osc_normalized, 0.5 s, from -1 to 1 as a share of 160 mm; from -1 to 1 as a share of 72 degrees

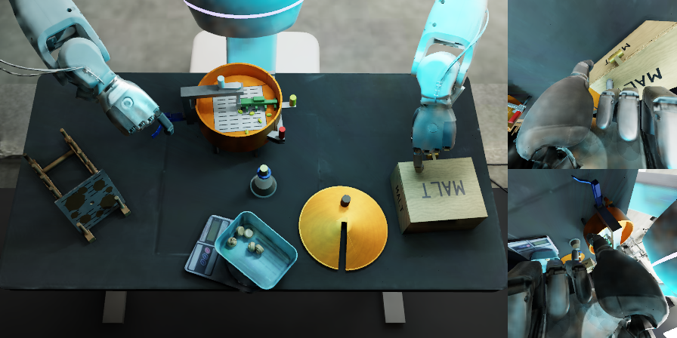R 393 -189 206, -12 22 -97, -86 -50 0, 35, tips -49 -75 199, -46 -121 201, -24 -78 97, -3 -79 92, 16 -86 82. L 428 409 101, -5 21 -98, 100 7 -3, 47, tips -49 70 196, -48 128 197, -24 80 99, -4 81 93, 15 86 83. Camera 988 7 1223, -43 1 -91, 2 100 0

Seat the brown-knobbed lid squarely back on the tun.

[0.000, 0.000, 0.000, 0.000, 0.000, 0.000, 0.23, 0.000, 0.000, 0.000, 0.000, 0.000, 0.000, 0.000, 0.000, 0.000, 0.000, 0.000, 0.000, 0.000, 0.000, 0.000, 0.137, -0.277, 0.101, -0.183, -0.084, 0.152, 0.04, 0.000, 0.000, 0.000, 0.000, 0.000, 0.000, 0.000, 0.000, 0.000, 0.000, 0.000, 0.000, 0.000, 0.000, 0.000]
